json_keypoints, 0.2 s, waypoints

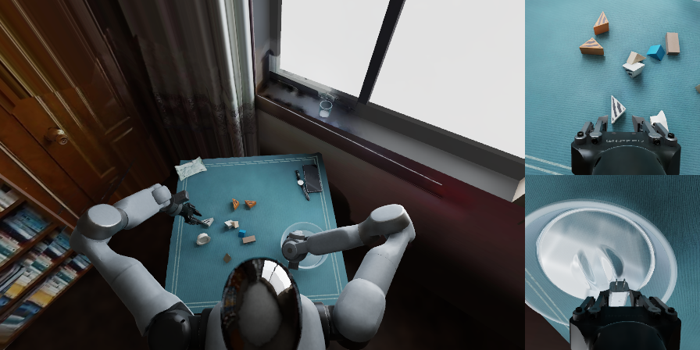R 418 -168 32, 48 -14 -87, 26 97 -1, 32. L 521 277 75, 9 -40 -91, -98 -22 0, 40. Camera -87 -11 1357, 55 -1 -84, -5 -100 -2
{"right": {"points": [360.5, -151.7, 136.2, 411.5, -193.4, 32.5, 425.1, -142.9, 32.1]}, "left": {"points": [510.4, 324.1, 184.9, 491.6, 270.0, 75.2, 550.5, 283.4, 75.1]}}

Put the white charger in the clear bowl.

{"right": {"points": [360.9, -151.7, 135.7, 408.2, -202.6, 31.3, 427.5, -132.1, 31.2]}, "left": {"points": [512.5, 321.0, 177.6, 492.6, 265.5, 68.1, 556.0, 280.6, 68.4]}}
